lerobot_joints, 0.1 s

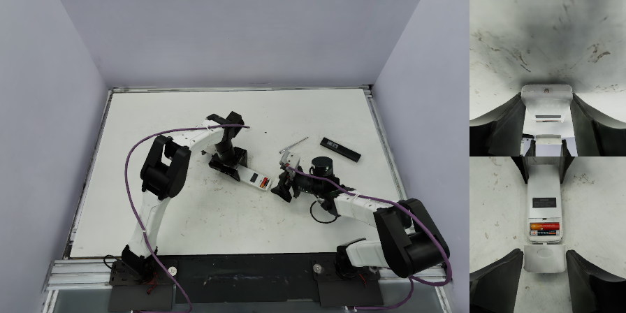R joints 18 76 21 22 -35 -21, 269 -121 60, 46 77 -44, 86 -51 1, 50. L joints -33 132 103 -60 10 -95, 340 6 15, -8 -15 -99, 87 -49 1, 54. Camera -170 19 950, 52 0 -85, -2 -100 -2
{"right_j1.pos": 17.7, "right_j2.pos": 76.5, "right_j3.pos": 21.1, "right_j4.pos": 22.1, "right_j5.pos": -35.5, "right_j6.pos": -21.2, "right_grip.pos": 55, "left_j1.pos": -33.5, "left_j2.pos": 132.0, "left_j3.pos": 103.0, "left_j4.pos": -59.8, "left_j5.pos": 10.0, "left_j6.pos": -94.9, "left_grip.pos": 60}

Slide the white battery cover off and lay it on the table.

{"right_j1.pos": 16.6, "right_j2.pos": 75.7, "right_j3.pos": 21.9, "right_j4.pos": 18.4, "right_j5.pos": -37.4, "right_j6.pos": -23.0, "right_grip.pos": 37, "left_j1.pos": -33.5, "left_j2.pos": 132.0, "left_j3.pos": 103.0, "left_j4.pos": -59.8, "left_j5.pos": 10.0, "left_j6.pos": -94.9, "left_grip.pos": 39}
